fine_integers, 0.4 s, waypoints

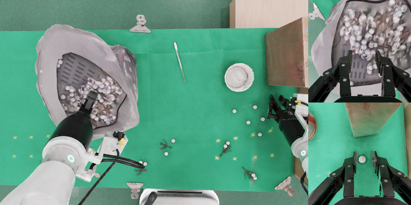R 563 -246 38, 47 -3 -88, -3 -100 2, 28. L 564 333 259, 32 11 -94, -85 47 -23, 41. Camera 625 126 889, -10 6 -99, 2 -100 -6
56308,-24596,3806,30238,-391,7549,2846,56360,33332,25869,-14615,23918,-1033,4097

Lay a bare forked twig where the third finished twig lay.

56350,-24256,1765,30268,-407,7505,388,45756,37274,25779,-14942,24910,-653,4180
